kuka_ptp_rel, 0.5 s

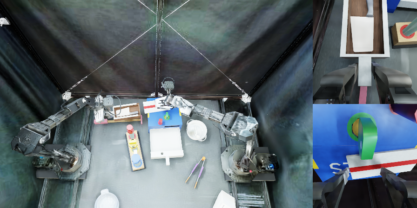R joints -33 20 -2 -18 49 60, 318 -45 137, 41 20 -89, -16 98 15, 61. L joints 68 -9 43 -38 45 82, 256 268 112, 8 -52 -85, -98 -18 2, 22. Camera -223 13 1228, 44 -1 -90, 1 -100 2

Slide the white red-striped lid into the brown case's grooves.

R: PTP_REL {A1 0.76, A2 1.27, A3 -2.03, A4 -0.17, A5 0.94, A6 0.59}
L: GRIP(0.0)
